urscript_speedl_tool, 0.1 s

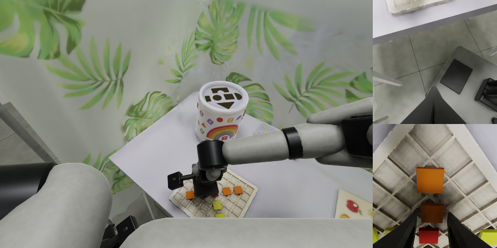R 55 594 264, 0 100 0, -11 0 99, 35. L -130 594 119, 60 71 37, 53 0 -85, 0. Base. Camera 619, 0 72 69, 100 0 0

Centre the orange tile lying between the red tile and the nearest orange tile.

speedl(in_tool([0.005, -0.002, 0.014, 0.00, 0.00, 0.00]), a=5) # right
rq_move(157) # right
speedl(in_tool([0.000, 0.000, 0.000, 0.00, 0.00, 0.00]), a=5) # left
rq_move(255) # left
set_base([0.000, 0.000, 0.00])
